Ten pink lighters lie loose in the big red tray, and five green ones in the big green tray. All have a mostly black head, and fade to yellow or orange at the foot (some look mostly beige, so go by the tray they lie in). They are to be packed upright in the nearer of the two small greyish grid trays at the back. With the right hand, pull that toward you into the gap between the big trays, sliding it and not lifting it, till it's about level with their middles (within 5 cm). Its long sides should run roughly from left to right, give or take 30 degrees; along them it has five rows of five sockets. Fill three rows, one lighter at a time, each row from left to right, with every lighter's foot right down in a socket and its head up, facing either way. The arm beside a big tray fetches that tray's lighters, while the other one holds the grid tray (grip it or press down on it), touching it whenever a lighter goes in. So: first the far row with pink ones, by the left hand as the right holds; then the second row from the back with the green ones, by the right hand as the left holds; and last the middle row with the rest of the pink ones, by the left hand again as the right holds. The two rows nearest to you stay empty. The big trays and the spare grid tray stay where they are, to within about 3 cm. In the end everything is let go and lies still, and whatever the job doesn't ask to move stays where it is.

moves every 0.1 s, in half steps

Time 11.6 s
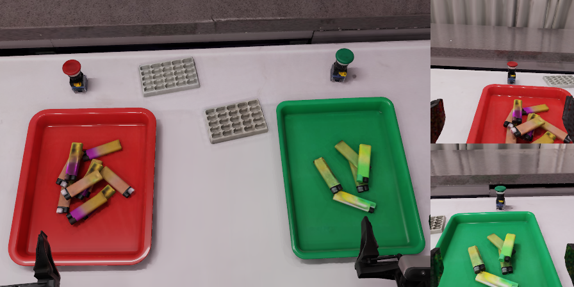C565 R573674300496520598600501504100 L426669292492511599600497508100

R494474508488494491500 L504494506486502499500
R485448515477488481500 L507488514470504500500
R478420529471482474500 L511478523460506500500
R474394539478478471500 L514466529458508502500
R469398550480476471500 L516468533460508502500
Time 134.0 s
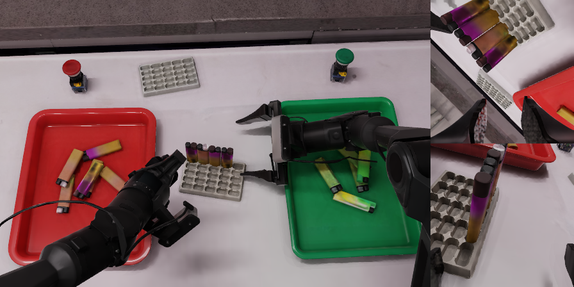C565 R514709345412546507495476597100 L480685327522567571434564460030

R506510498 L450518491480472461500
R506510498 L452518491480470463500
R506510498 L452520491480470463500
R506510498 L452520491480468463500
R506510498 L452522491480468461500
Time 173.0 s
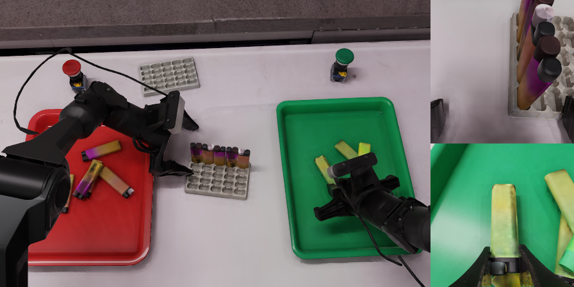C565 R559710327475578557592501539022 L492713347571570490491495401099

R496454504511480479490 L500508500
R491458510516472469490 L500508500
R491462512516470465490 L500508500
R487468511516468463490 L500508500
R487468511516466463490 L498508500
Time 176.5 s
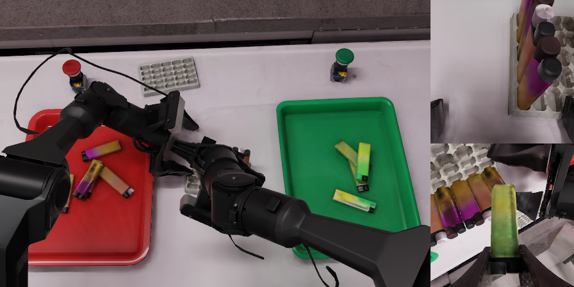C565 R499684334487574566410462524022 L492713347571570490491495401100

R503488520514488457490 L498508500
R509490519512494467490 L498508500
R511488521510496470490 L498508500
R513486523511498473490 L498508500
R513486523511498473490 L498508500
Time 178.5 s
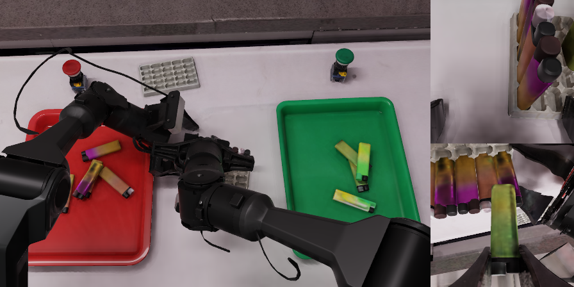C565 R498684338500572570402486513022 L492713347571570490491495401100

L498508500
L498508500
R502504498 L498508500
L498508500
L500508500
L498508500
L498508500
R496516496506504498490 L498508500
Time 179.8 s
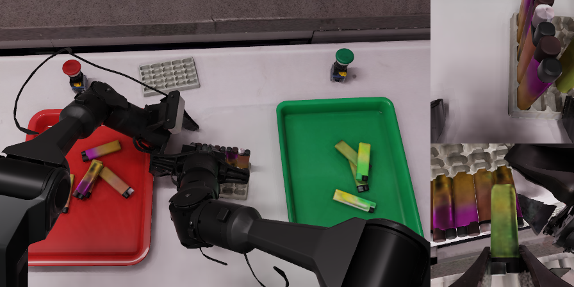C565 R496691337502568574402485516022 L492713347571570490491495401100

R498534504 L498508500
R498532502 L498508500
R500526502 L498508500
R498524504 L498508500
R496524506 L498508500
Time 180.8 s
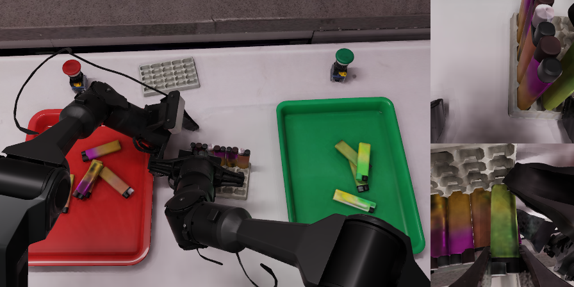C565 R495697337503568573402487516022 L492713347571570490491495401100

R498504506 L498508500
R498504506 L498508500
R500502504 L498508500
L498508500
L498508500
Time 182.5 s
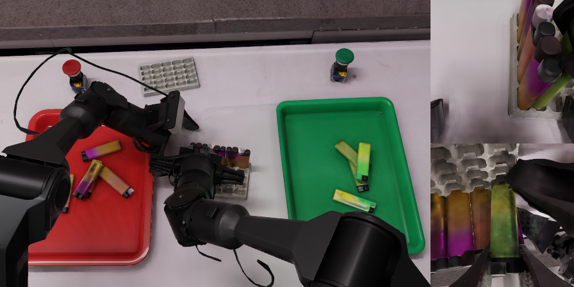C565 R495698339504568574402487518022 L492713347571570490491495401100

R502512498 L498508500
R504512496 L498508500
R510512495 L498508500
R512512495 L498508500
R512512493 L498508500
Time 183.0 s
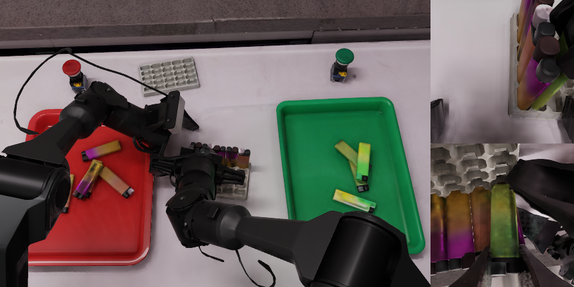C565 R496698339503567574402486517022 L492713347571570490491495401100

R512512493 L498508500
R512514495 L498508500
R510516495 L498508500
R508518494 L498508500
R506522494 L498508500
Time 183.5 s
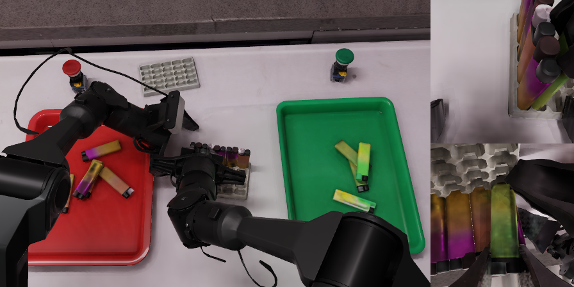C565 R496698339502567574402485516022 L492713347571570490491495401100

R502524496 L498508500
R500524496 L498508500
R498522496 L498508500
R498520498 L498508500
R498520498 L498508500
R498520498 L498508500
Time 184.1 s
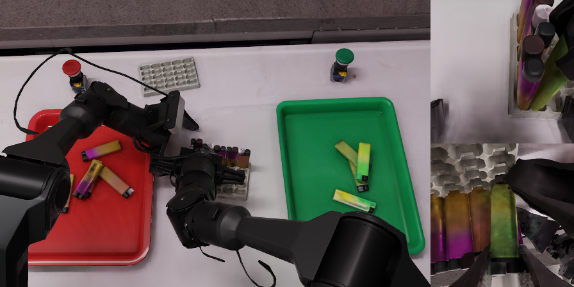C565 R495698339503566575402485516022 L492713347571570490491495400100

R498520498 L498508500
R500520498 L498508498
R500522496 L498508498
R500522496 L498508498
R500520496 L498508498
R500518496 L498508498
R500518496 L498508498
R500518496 L498508498
R500518496 L498508498
R500518496 L498508498
R500518496 L498508498
R500518496 L498508498
R500518496 L498508498
R500518496 L498508498
R502512496 L498508498
R504506496 L498508498
R508504496 L498508498
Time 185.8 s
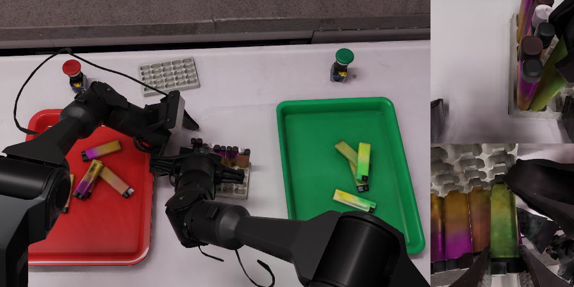C565 R495698340503566575402486516022 L492713347571570491492495400100

R510502495 L498508498
R514504495 L498508498
R516504495 L498508498
R516506495 L498508498
R514508493 L498508498
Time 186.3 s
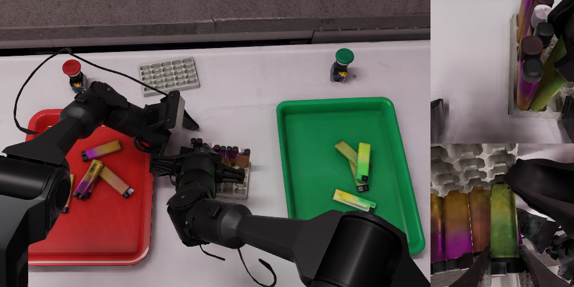C565 R495698340502567574402486516022 L492713347571570491492495400100

R512512495 L498508498
R510516495 L498508498
R506520494 L498508498
R502522494 L498508498
R500520496 L498508498
R498518496 L498508498
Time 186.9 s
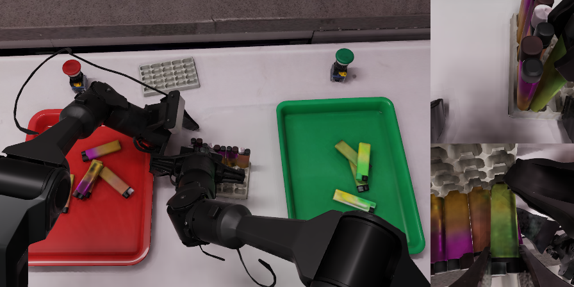C565 R495698340502567574402485516022 L492713347571570491492495400100

R500518496 L498508498
R500518496 L498508498
R500518496 L498508498
R500518496 L498508498
R500518496 L498508498
R500518496 L498508498
R500518496 L498508498
R500518496 L498508498
R500518496 L498508498
R500518496 L498508498
R500518496 L498508498
R500518496 L498508498
R500518496 L498508498
R500510502 L498508498
R501504510 L498508498
R501498510 L498508498
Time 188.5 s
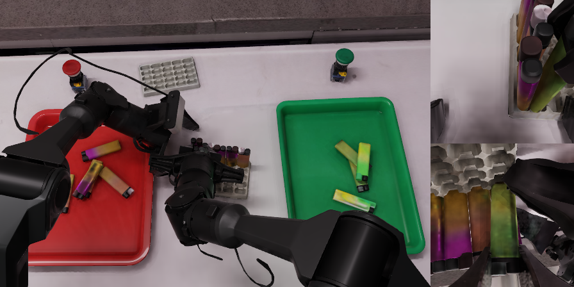C565 R495698340503567574402487516022 L492713347571570491492495400100

R502492508 L498508498
R502486506 L498508498
R502480506 L498508498
R502480504 L498508498
R502482504 L498508498
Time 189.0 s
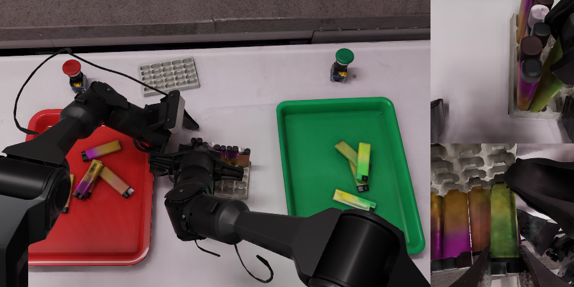C565 R495698340503569573402488516022 L492713347571570491492495400100

R502482504 L498508498
R502482504 L498508498
R502482504 L498508498
R502482504 L498508498
R502482504 L498508498
R502484504 L498508498
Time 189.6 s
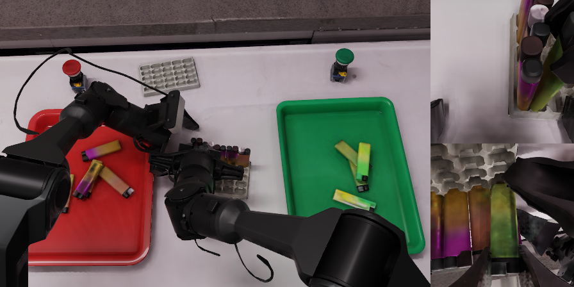C565 R495697340503569572402488516022 L492713347571570491492495400100

R502486502 L498508498
R502488502 L498508498
R502492502 L498508498
L498508496
L496508496
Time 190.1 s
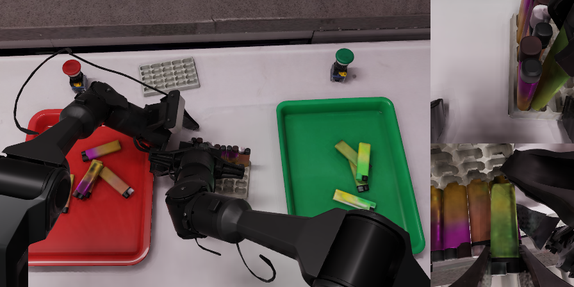C565 R495696341503568573402487516022 L492713347571570491492496400100

L498508496
L498508496
R500504496502500502490 L498508496
R501506490502500504490 L496508496
R501510486502500506490 L498508496
R499510486 L498508496
R497512488 L498508496
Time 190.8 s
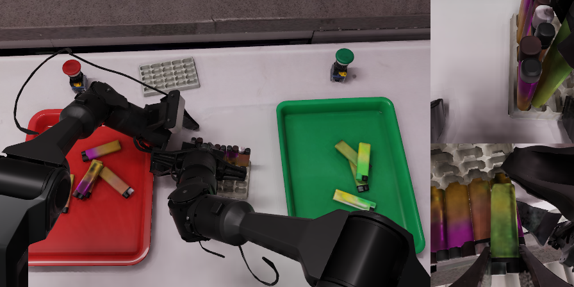C565 R496695340503567574403484518022 L492713347571570491492496400100

R497512488 L498508496
R495512488 L496508496
R495512488 L496508496
R495512488 L498508496
R495510490 L498508496
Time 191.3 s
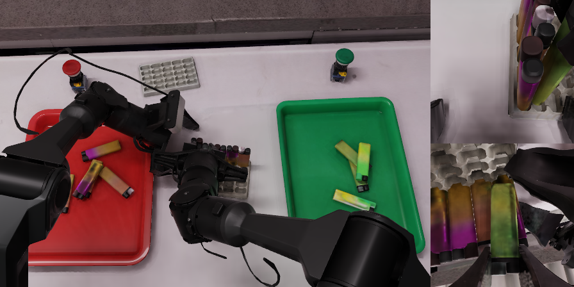C565 R497696340503567574403484518022 L492713347571570491492496400100

R494508492 L496506498
R494504494 L496508496
R496504496 L498508496
L498508496
L496506496
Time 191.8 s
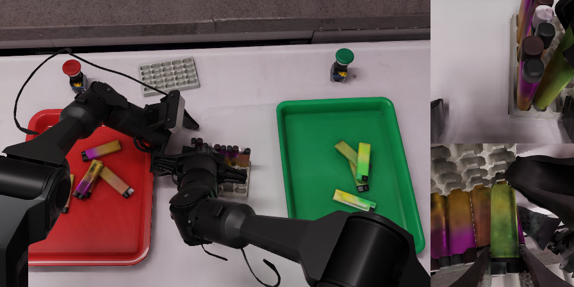C565 R496697339502568574403484517022 L492713347571570491492496400100

L496508496
L498508496
R498502498 L498508496
R494504496 L498508496
R494508498 L496508496
R498510500 L496508496
R500512502 L498508496
R500516502 L498508496
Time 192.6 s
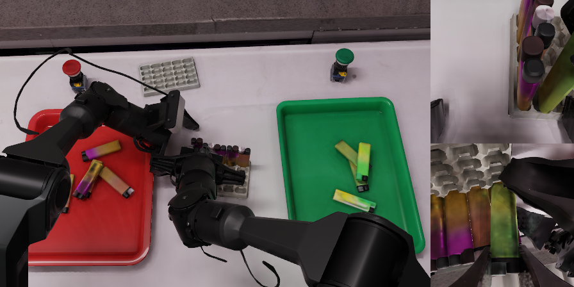C565 R495697339501567574403483517022 L492713347571570491492496400100

R506518500 L498508496
R510518499 L496508496
R512516499 L498508496
R514512499 L498508496
R512510499 L496506496
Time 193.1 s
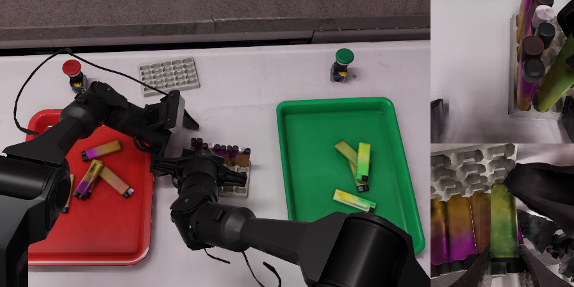C565 R496698338500567574403483516022 L492713347571570491492496400100

R512510499 L496508496
R510512499 L498508496
R508514498 L498508496
R506516500 L496508496
R502520500 L496508496
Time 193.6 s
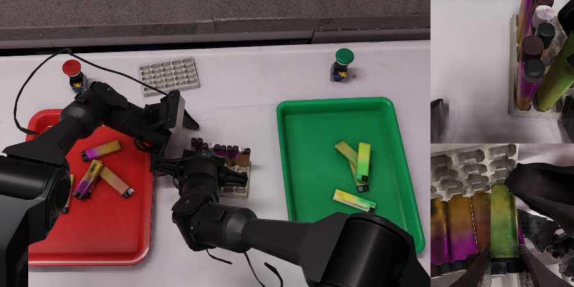C565 R496698338500567575403483516022 L492713347571570491492496400100

R500522500 L496508496
R498522500 L498508496
R496520502 L498508496
R496518504 L496508496
R498518502 L496508496
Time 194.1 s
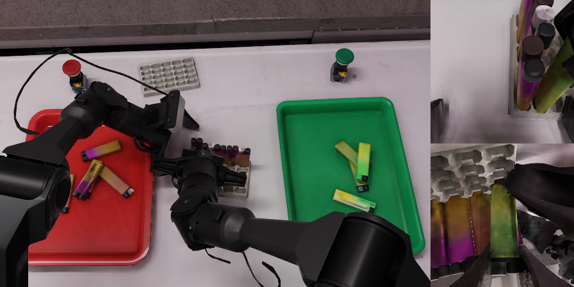C565 R495698339500566575403483516022 L492713347571570491492496400100

R500516502 L496508496
R500514500 L496508496
R500514500 L498506496
R500514500 L496508496
R500512500 L496508496
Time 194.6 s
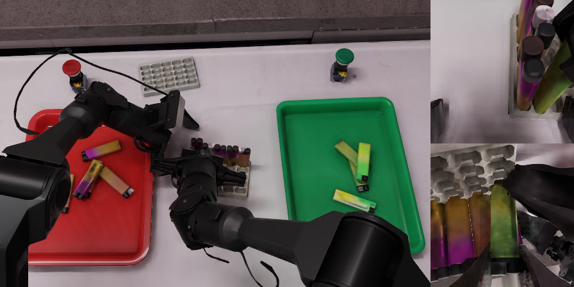C565 R495699339501567575403483516022 L492713347571570491492496400100

R500512500 L496508496
R500512498 L498508496
R500510498 L498508496
R500510498 L496508496
R498510498 L496506498
R498510498 L498508496
R498510498 L496508496
R498510498 L496508496
R500510498 L498506496
R498508498 L496508496
R498510498 L496508498
R498510498 L496508496
R500502496 L498508496
R502496496 L496506496
R506494494 L496508496
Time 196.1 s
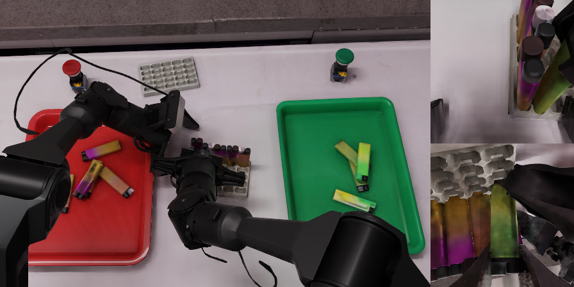C565 R495699339502567575403484517022 L492713347571570491492496400100

R510492495 L496508496
R512494495 L496508496
R514496495 L498506496
R514498495 L496506496
R512500495 L496508496
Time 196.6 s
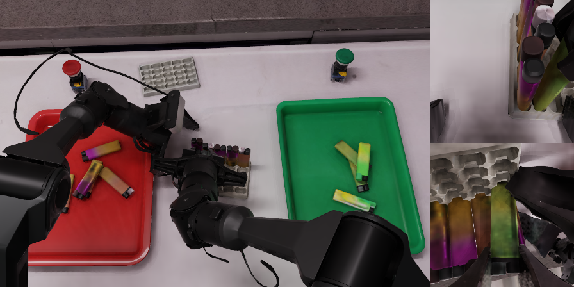C565 R496699339501567574403484516022 L492713347571569491492496400100

R506500496 L496508498
R504500498 L496508498
R502502498 L496506498
R500504498 L496506498
R498500500 L496508498
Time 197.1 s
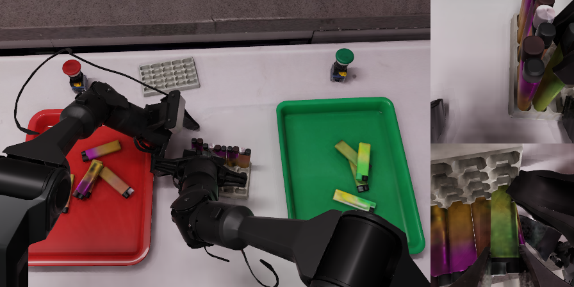C565 R496700339501568574403484517022 L493713347571569491492496400100

R496498500 L496508498
R496498500 L496506498
R496498500 L496506498
L496506498
L496506498
L496506498
L496506498
L496506498
L496506498
L496506498
L496506498
L496506498
L496506498
L496506498
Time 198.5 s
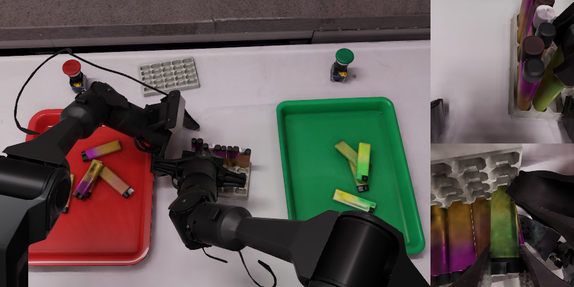C565 R496700339502567574403485517022 L493713347571569491492496400100

R498498500500498502514 L496506498
R498498500500498502509 L496506498
L496506498
R510490505 L496506498
R512488505504502496500 L496506498
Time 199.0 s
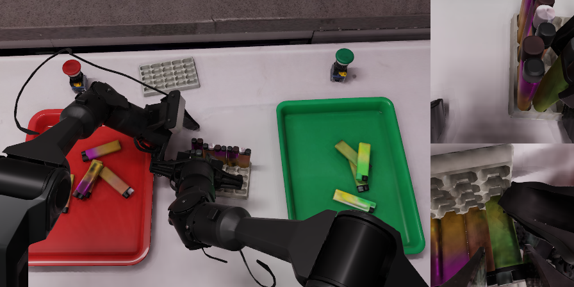C565 R494702338499569573403482516031 L493713347571569491492496400100

R510488505 L496506498
R510490503 L496506498
R504480494 L496506498
R501472484 L496506498
R499464474 L496506498
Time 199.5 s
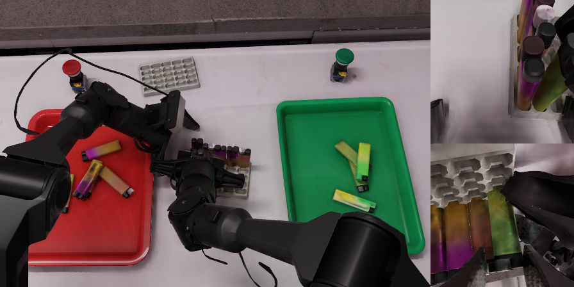C565 R495699338501567574403483516031 L493713347571569491492496400100

R500464464 L496506498
R502462456 L496508498
R505462452 L496508498
R516466457490510507500 L496506498
R528472463481520515500 L496506498
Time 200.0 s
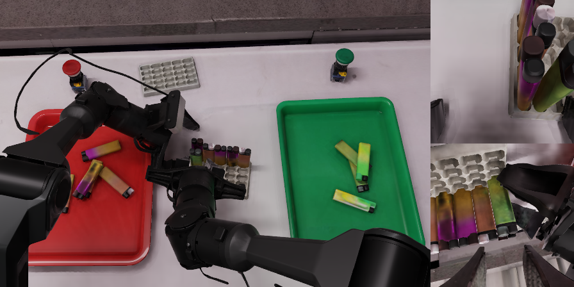C565 R495690329501568573404481518030 L493713347571569491492496400100

R542482472473528521500 L496506498
R553490479469532522500 L496506498
R563496483469534522500 L496506498
R567502484469534522500 L496506498
R573508484469534522500 L496506498
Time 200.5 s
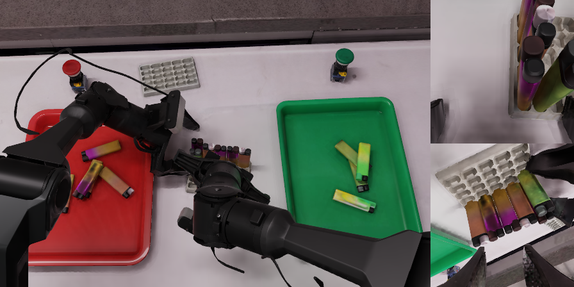C565 R507686326505581558414474544030 L493713347571569491492496400100

R575512484469536522500 L496506498
R575514484471536522500 L496506498
R571516484471538522500 L496506498
R569520484473538523500 L496506498
R569522484473538525500 L496506498
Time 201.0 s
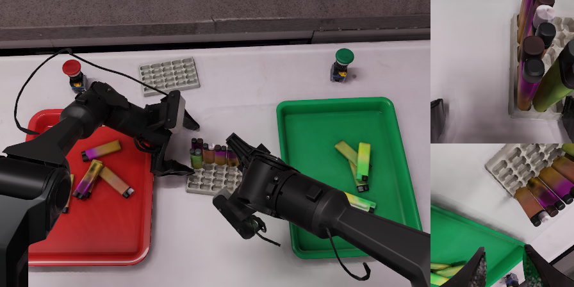C565 R525685323508591541434474570030 L493713347571569491492496400100

R567524486475540525500 L496506498
R563524485477540525500 L496506498
R534522492486572535500 L496506498
R508520496496604544500 L496506498
R488518499501630550500 L496506498
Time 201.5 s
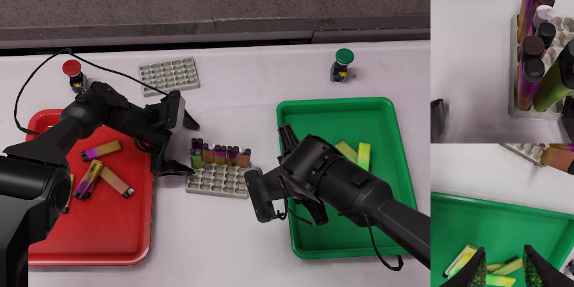C565 R537686320508595530477473593030 L493713347571569491492496400100

R484516501505640554500 L496506498
R484516503505642554500 L496506498
R484516503505644554500 L496506498
R482516503505644554500 L496506498
R482514505505644554500 L496506498
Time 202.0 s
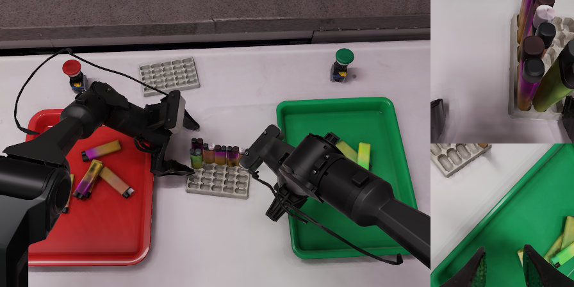C565 R537687320507596529571475566030 L493713347571569491492496400100

R484514505505644554500 L496506498
R484514507507644554500 L496506498
R482514507507644552500 L496506498
R482514507507644552500 L496506498
R504516504498612544500 L496506498
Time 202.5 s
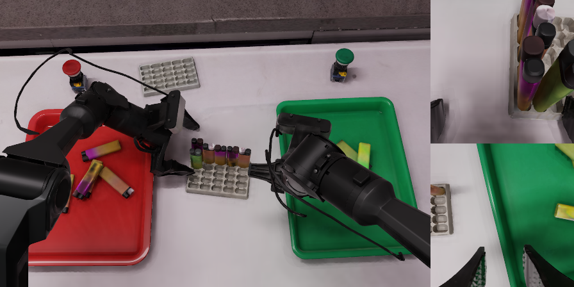C565 R537687320507596529598498482030 L493713347571569491492496400100

R524520501492580536500 L496506498
R540522496486556531500 L496506498
R546524494484550529500 L496506498
R544526496485548527500 L496506498
R544526498485546527500 L496506498
